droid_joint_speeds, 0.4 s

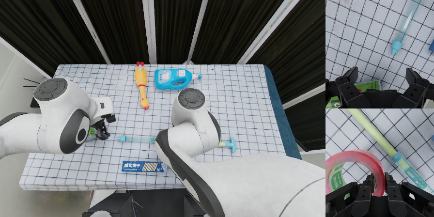R joints 9 4 11 -144 -2 147 112, 438 -91 113, 0 -1 -100, -70 71 0, 17. L joints 1 -7 -3 -149 0 141 24, 431 238 158, -1 0 -100, -94 -33 1, 85. Camera 286 -14 753, 36 0 -93, 2 -100 1

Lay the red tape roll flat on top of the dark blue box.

[0.01, -0.01, 0.01, -0.01, 0.01, 0.00, 0.01, 1.00, 0.00, 0.00, 0.00, 0.00, 0.00, 0.00, 0.00, 0.00]
